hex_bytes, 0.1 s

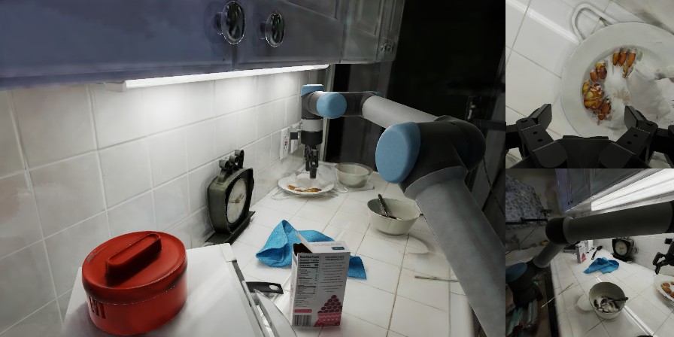R 215 408 1082, 5 100 -7, 1 7 100, 85. Camera 500, 1 34 94, 100 -2 0

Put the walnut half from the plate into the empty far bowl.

800800800800800800002
